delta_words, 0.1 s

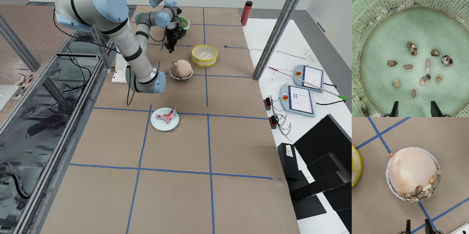R -32 784 1151, 0 100 0, -56 0 -83, 27. L -41 935 1793, 0 100 0, -70 0 -72, 55. Camera 995, 0 82 58, 100 0 0

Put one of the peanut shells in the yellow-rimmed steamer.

R open 1 L down 4 close 8
